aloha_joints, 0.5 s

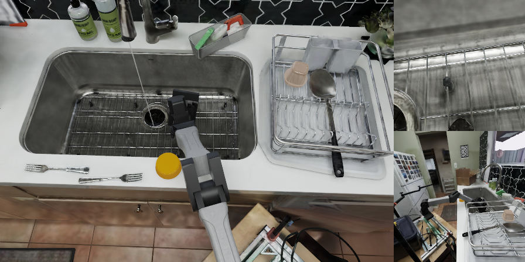R joints -28 183 145 -4 11 20, 579 -325 46, 55 -51 -66, -75 -65 -13, 47. Camera 150 0 1001, 33 -31 -89, -69 -73 0
[-0.485, 3.201, 2.528, -0.061, 0.193, 0.344, 0.63]

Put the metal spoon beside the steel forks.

[-0.488, 3.209, 2.529, -0.059, 0.188, 0.323, 0.65]
